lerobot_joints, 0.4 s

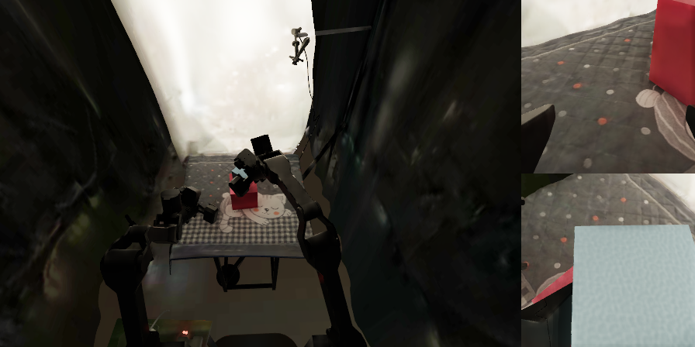R joints 20 135 125 -40 -17 -24, 554 7 143, 49 48 -73, 75 -66 7, 55. L joints -3 120 59 37 23 14, 525 156 64, 82 -43 -38, -49 -87 -8, 86. Camera -87 -28 886, 66 -3 -75, -4 -100 0
{"right_j1.pos": 20.2, "right_j2.pos": 134.6, "right_j3.pos": 125.3, "right_j4.pos": -39.7, "right_j5.pos": -16.7, "right_j6.pos": -23.9, "right_grip.pos": 64, "left_j1.pos": -2.9, "left_j2.pos": 119.8, "left_j3.pos": 58.5, "left_j4.pos": 37.4, "left_j5.pos": 22.9, "left_j6.pos": 14.5, "left_grip.pos": 100}

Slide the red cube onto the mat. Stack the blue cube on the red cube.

{"right_j1.pos": 20.7, "right_j2.pos": 135.4, "right_j3.pos": 125.7, "right_j4.pos": -38.9, "right_j5.pos": -16.6, "right_j6.pos": -23.3, "right_grip.pos": 53, "left_j1.pos": -1.9, "left_j2.pos": 121.3, "left_j3.pos": 58.5, "left_j4.pos": 40.5, "left_j5.pos": 23.4, "left_j6.pos": 13.0, "left_grip.pos": 100}
